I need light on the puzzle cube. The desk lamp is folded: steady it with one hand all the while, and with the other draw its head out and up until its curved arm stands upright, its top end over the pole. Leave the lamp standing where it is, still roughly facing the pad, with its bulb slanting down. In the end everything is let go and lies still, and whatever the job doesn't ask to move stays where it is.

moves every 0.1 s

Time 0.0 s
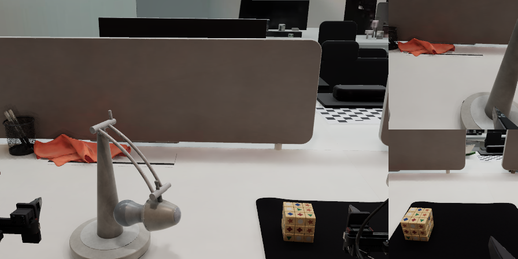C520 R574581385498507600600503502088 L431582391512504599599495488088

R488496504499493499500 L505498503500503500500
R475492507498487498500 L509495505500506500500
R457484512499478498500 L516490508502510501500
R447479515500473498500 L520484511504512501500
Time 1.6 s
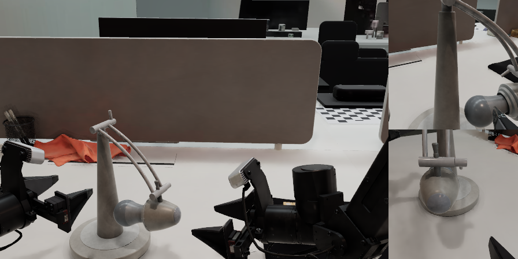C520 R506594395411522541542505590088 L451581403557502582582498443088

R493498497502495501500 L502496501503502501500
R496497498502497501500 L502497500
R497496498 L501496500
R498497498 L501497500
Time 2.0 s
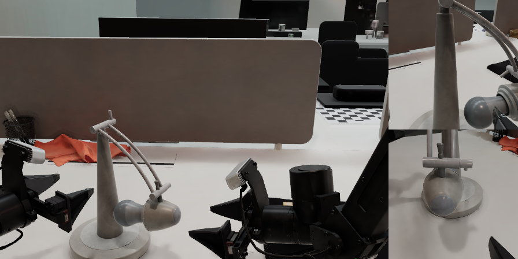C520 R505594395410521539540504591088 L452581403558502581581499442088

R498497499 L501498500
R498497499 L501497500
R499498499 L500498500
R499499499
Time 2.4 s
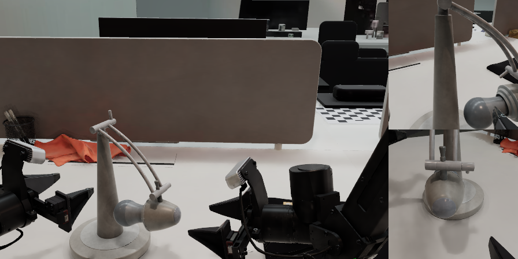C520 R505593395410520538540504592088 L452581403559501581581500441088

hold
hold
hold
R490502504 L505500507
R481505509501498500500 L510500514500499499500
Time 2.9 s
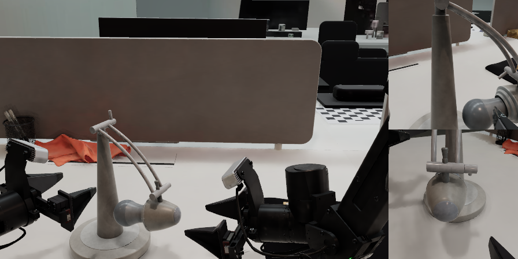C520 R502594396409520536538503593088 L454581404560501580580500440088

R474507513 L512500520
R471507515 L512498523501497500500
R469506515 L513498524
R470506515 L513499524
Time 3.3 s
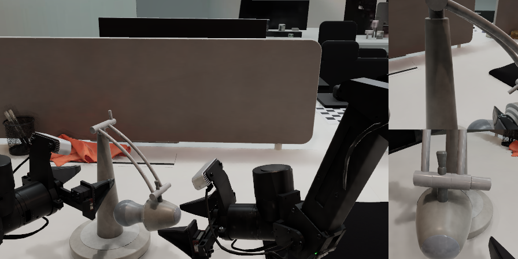C520 R491597401408520535536502593088 L460581413559501581581500441088

R474505513 L511500521
R477505511500501500500 L510499518
R483504509500501500493 L507499513501498499474
R488504507499501500493 L505499510500498499474
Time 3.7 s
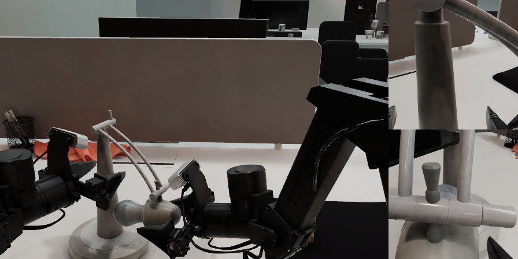C520 R482598404408519535536501593083 L464581419558501582582500442070

R493502505 L503499506500499500486
R496502503 L501500504
R499502502 L500503501
R500502502 L500503500
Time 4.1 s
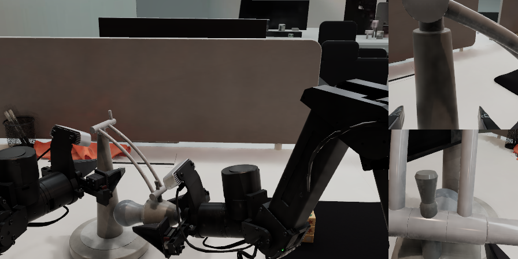C520 R480599405408519535536501593081 L464581420558500582582500442063

R501502502 L500502500
R501502502 L500502500
R501502501 L500502500
R501502502
R501502501
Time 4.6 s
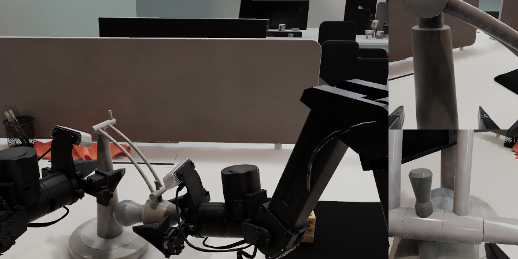C520 R480599405409520535536502593081 L464581420557501582582500443063

hold
hold
hold
R500500500500500500460 L500500500500500500460
R500500500500500500460 L500500500500500500460
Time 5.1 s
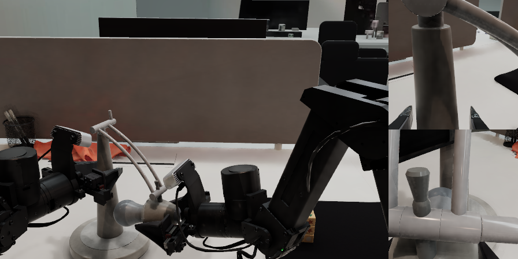C520 R480599406409520536537502593064 L464581421557501582582500443040

R500500500500500500460 L500500500500500500460
R500500500500500500460 L500500500500500500470
R500500500500500500460 L500500500500500500470
R500500500500500500460 L500500500500500500470
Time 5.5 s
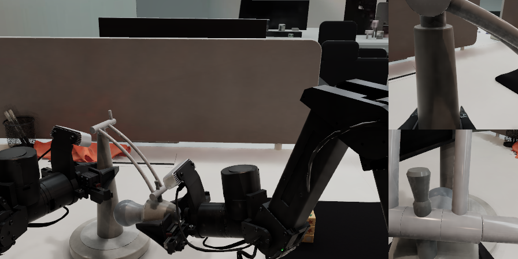C520 R480599406409520535537502593061 L464581421557501582582500443031

R503495499 L498512499495499500490
R505489499500500499490 L496524499490498501490
R511480495500499497490 L494536498486497502490
R515471492499499495490 L492547497482496503490
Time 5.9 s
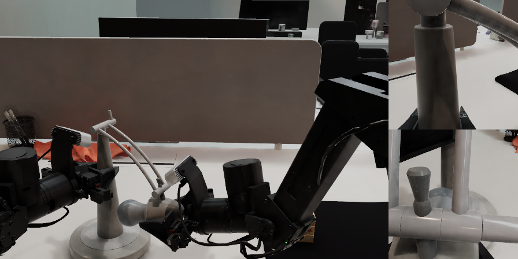C520 R483597404410526535537503593061 L464581421557500582582500443031

R519463490498499495490 L493545497482497504490
R521458489498498495490 L494545496482497504490
R519452489499498496490 L495545495482498504490
R516449490499498497490 L495545495483498505490
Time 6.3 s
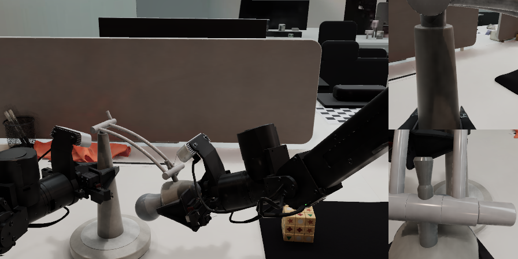C520 R492587400414539533539507592061 L464581421557500582582500443031

R513446492500498499490 L496545494483498505490
R510444493501498500490 L496546494482499505490
R507440494502499502490 L496545494483499505490
R505437495503499504490 L498546493483499506490
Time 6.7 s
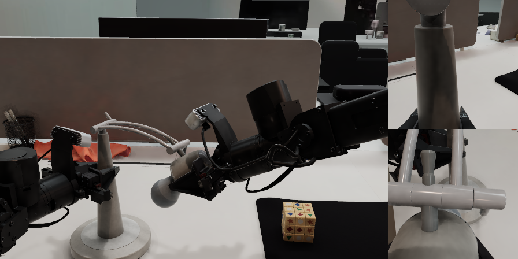C520 R497574397418548532541510591061 L464581421557500582582500443031

R501435497505499505490 L498545493483500506490
R498434498505499506490 L498545493483500506490
R496437501506499507490 L499546492483500506490
R494439502507500508490 L499547492483501506490
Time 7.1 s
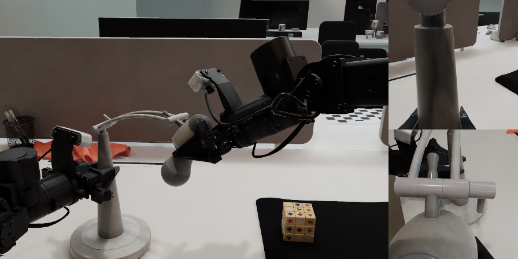C520 R498561396420551532543512589061 L464581421557500582582500443032

R492446502508500508490 L499546492483501506490
R492451503508499508490 L500545492483501506490
R492459503508498508490 L500546492483501506490
R493465502508498507490 L499546492483501506490
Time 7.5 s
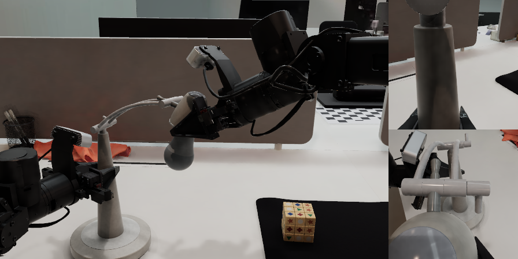C520 R498554397420550534545513588061 L464581421557500582582500443031

R496484502505499505518 L499540493484500504490
R500499501503501504518 L498534494486500503490
R501501500508501511514 L498536494485500503490
R503507498511502516500 L498537494485500503490
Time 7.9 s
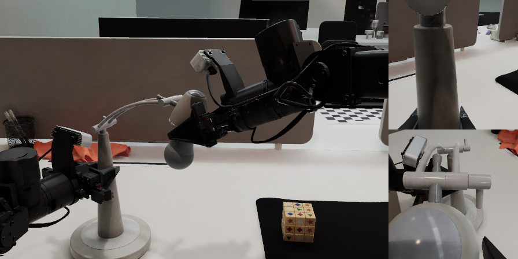C520 R498556396418542538546511588077 L464581421557500582582500443031

R500505499516502523500 L498537493485500503490
R497502500520502527500 L498537493485500503490
R492504502521502528500 L498537494485500503490
R489504504521502528500 L498536494485500503490
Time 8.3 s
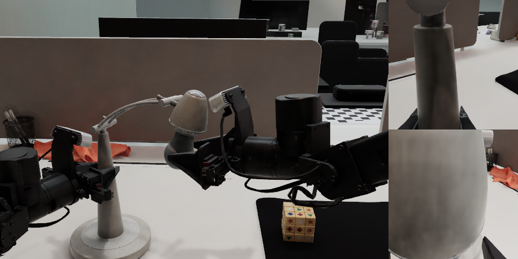C520 R497564397412509546547506588077 L464581421557500582582500443031

R488502504519502525500 L498536494485500503490
R490498503518502523500 L498537494485500503490
R494492501515502518500 L498537493486500503490
R497492500510502513500 L498537493486500503490
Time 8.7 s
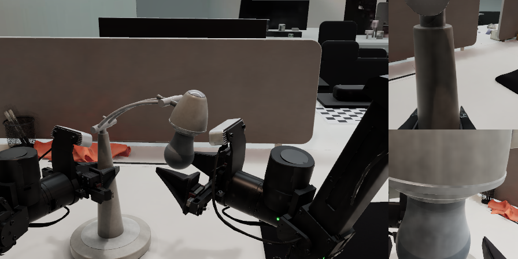C520 R493567398414481547548501588077 L464581421557501582582500443031

R500491500506501508500 L498536494486500503490
R500494499503501504500 L498536494486500503490
R501494499 L498536494485500503490
R500496500 L498536494485500503490
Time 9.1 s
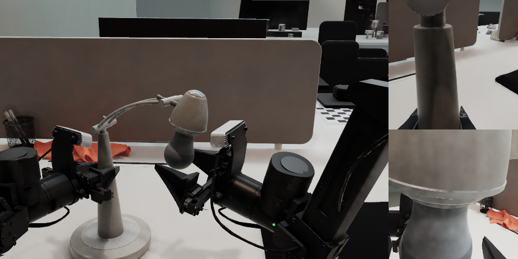C520 R492566398415476547548501588077 L464581421557501582582500443031

R501497500 L498537494485500503490
R501497500 L498537494486500503490
R500498500 L498537493486500503490
L498536494486500503490
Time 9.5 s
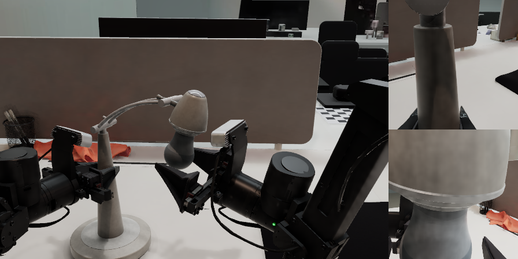C520 R493565398415475547548500587077 L464581421557500582582500443031

L498536494485500503490
L498536494485500503490
L498537494485500503490
L498537494486500503490
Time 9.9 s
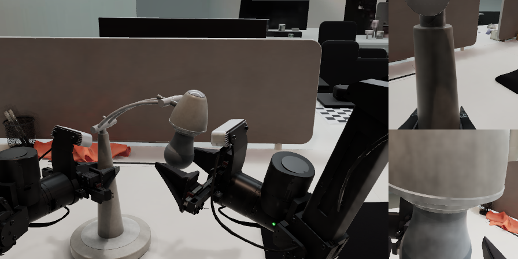C520 R493565398415475547549500587077 L464581421557501582582500443031

L498537493486500503490
L498536494485500503490
L498536494485500503490
L498537494485500503490
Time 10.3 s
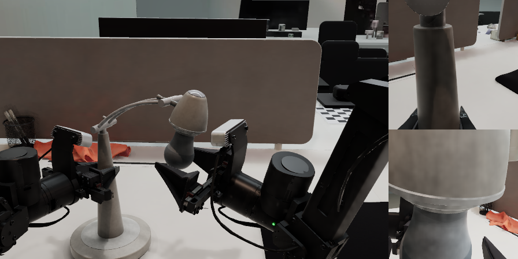C520 R493565398415475547549500587077 L464581421557501582582500443031

L498537494486500503490
L498537493486500503490
L498536494485500503490
L498536494485500503490
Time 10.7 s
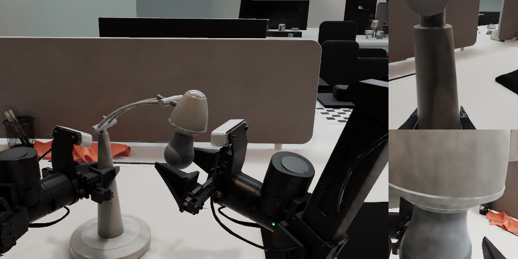C520 R493565398415475547549500587077 L464581421557501582582500443031

L498537494485500503490
L498537493486500503490
L498537493486500503490
R500498501500500500489 L498536494486500503490
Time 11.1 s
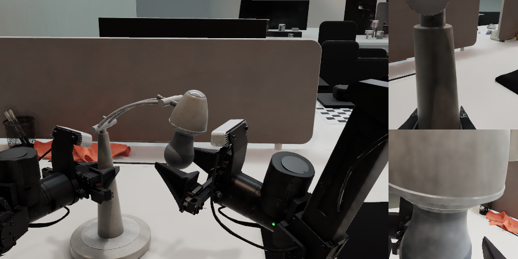C520 R493565398415475547549500587074 L464581421557500582582500443031

R501497501500500500489 L498536494485500503490
R501498501500500499460 L498536494485500503490
R501499501500500499460 L498537494485500503490
R500500500500500499460 L498537494486500503490
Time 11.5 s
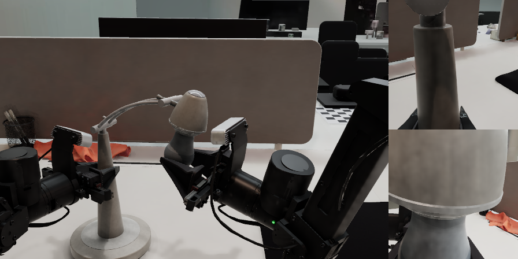C520 R493565398416474547549500587048 L464581421557501582582500443031

R500500500500500500460 L498537494486500503490
R500500500500500500460 L498536494485500503490
R501500500500500500460 L498537494485500503490
R502488500502500502490 L498540493484500504490
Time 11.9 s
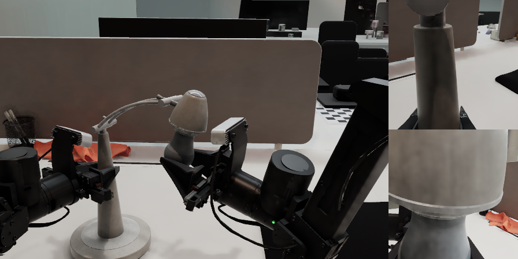C520 R493565398415475547549500587048 L464581421557501582582500443031

R503476499505500504490 L497543493484500505490
R504459497507500506490 L498546492483500505490
R506442496509501509490 L498548492483500506490
R503431497509501510490 L499547491483501506490
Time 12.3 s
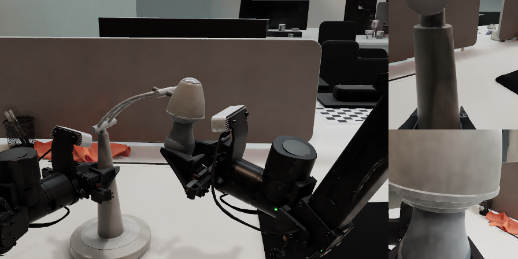C520 R493558398415476547548500588048 L464581421557500582582501443031

R501427498509501509490 L501547490483502506490
R496433500507501507490 L501547490483502507490
R494438502507501506490 L502547489483503507490
R490442504506501506490 L503547489483503507490
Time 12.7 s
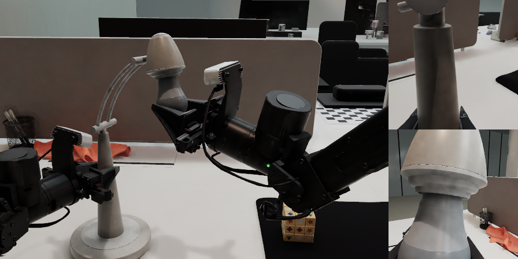C520 R489542400415474546548500588048 L464581421557500582582501443032

R487445505505501506490 L503546489483503507490
R483449507505501505490 L504545488483504506490
R479452509504501505490 L504546488483504506490
R480459509504500504490 L504545488483504506490
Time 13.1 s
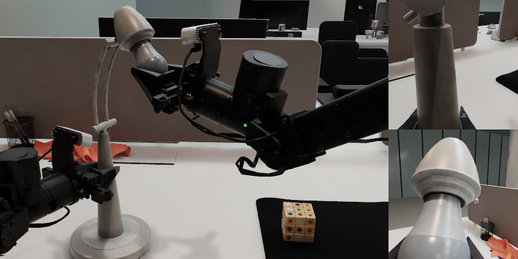C520 R481529405415473546548500588048 L464581421557500582582501443032

R482467508503500504490 L505544488484504506490
R486473507503501504490 L505544488483504506490
R488477506502501504490 L504544488484504506490
R492481504502501503490 L504544488484504506490
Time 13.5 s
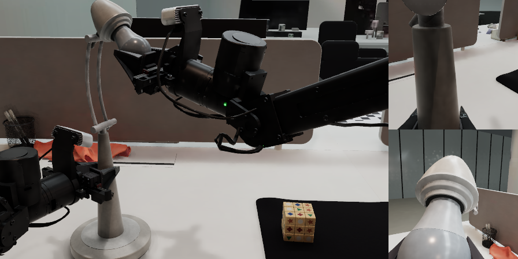C520 R475524408415473545547499588048 L464581421557501582582501443032

R496484503502501503490 L505543488484504505490
R499486501502501504490 L505544488484504505490
R501487500502501504490 L504544489484504505490
R502487499502501504490 L505543488484504505490
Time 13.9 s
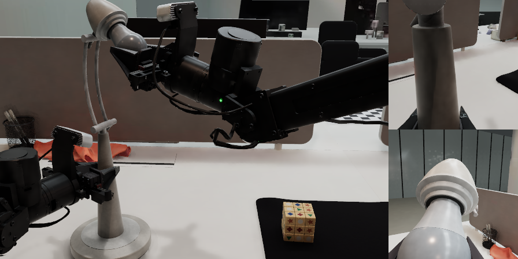C520 R474523409415473545547499588047 L464581421557500582582501443031

R502488499502501504490 L505543488484504505490
R502488500502502504490 L505543488484504506490
R502487500502502504490 L504543488483504506490
R502488500502501504490 L505544488483504506490
R502489499502501503490 L505544489484504505490
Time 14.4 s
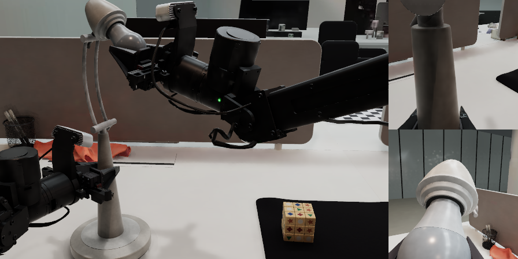C520 R473523409415473546548499588047 L464581421557501582582501443032

R503490499502501503490 L504544489484504505490
R503491499502501503490 L505542488484504505490
R503491500502501503490 L505543488484504505490
R503491499502501502490 L505544489483504505490
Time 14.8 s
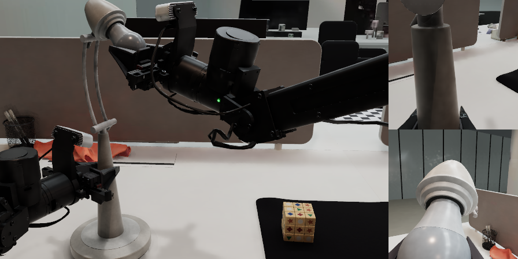C520 R473523409415472546548500588047 L464581421557500582582502443032

R503492499 L504543489484504505490
R502493500 L504544488483504505490
R501498500500500500540 L504532491488503504490
R500503500500500499540 L502522494492502503490
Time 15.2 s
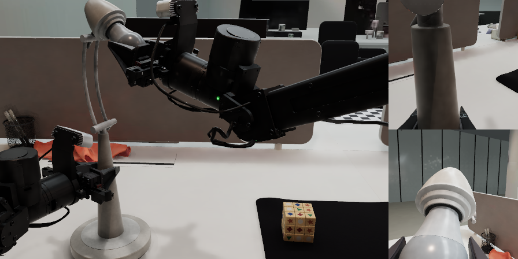C520 R475517408418466546550499587063 L464581421557500582582502443031

R501507499499499498534 L501512497495501501490
R493534501494496490514 L500503499499500500490
R500545498491496488500 L500505499498500501540
R511545491492496488500 L500506498498500501540
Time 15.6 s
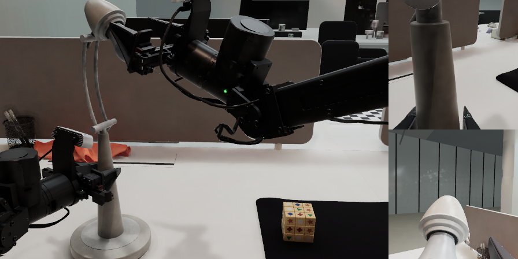C520 R479514406421461547551499586087 L464582420557502582582501443047

R525544484493496489500 L495505491498500500540
R532545480493495489500 L490500485500500500522
R531545481493495489500 L483499475500500500507
R526544483493495490500 L479500468
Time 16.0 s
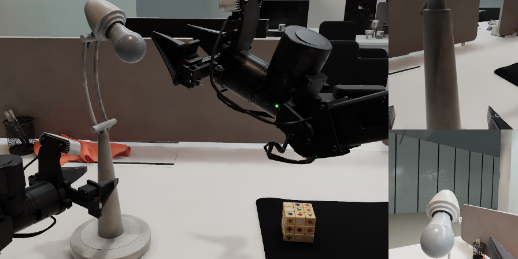C520 R496516398421461547552497585087 L459582413556503583583501444079

R518544488492495490500 L479501467
R512543491491495489500 L482501469
R503542495491495489500 L488502478
R498542499490495489500 L492503485
